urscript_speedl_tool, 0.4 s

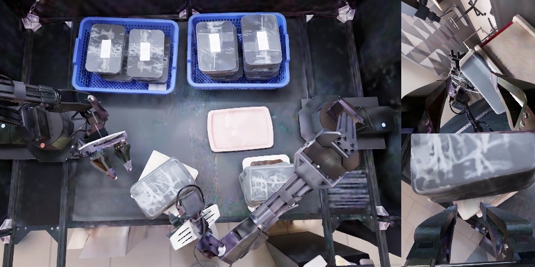R -65 823 -58, -57 72 39, 79 34 51, 31. L -224 804 51, 42 23 -88, 42 81 41, 59. Camera 952, 1 98 20, 100 -1 0

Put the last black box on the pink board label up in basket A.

speedl(in_tool([-0.001, 0.000, -0.002, 0.00, 0.00, -0.02]), a=5) # right
rq_move(127) # right
speedl(in_tool([-0.008, 0.036, 0.002, 0.31, -0.26, -0.92]), a=5) # left
rq_move(0) # left
